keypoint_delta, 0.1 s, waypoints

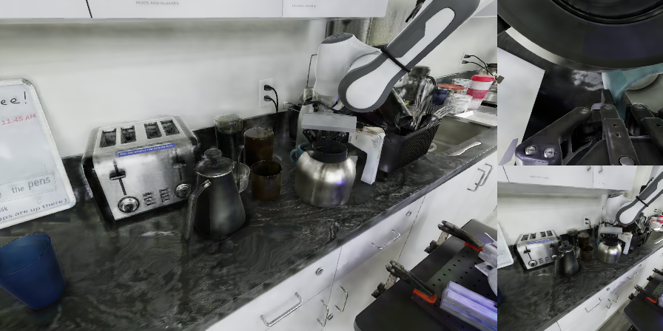R 233 360 715, 7 98 20, -95 0 32, 10. Camera 583, -1 50 87, 100 3 0

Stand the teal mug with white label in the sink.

R484459499488500502506500496
